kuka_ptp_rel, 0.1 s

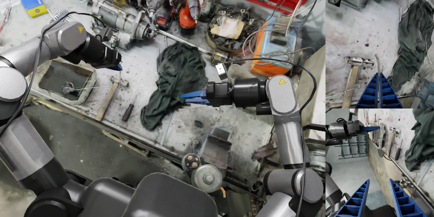R joints -79 -42 54 -56 39 -81 96, 405 38 229, -31 87 -39, 13 -37 -92, 41. L joints 63 139 44 -79 -23 -50 -97, 448 329 126, 22 -35 -91, 33 -85 41, 4. Camera 141 10 996, 25 11 -96, 40 -92 0

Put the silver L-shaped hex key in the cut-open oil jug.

R: GRIP(41.5)
L: PTP_REL {A1 1.81, A2 0.07, A3 -0.87, A4 5.21, A5 -2.02, A6 -3.49, A7 1.50}
L: GRIP(0.0)
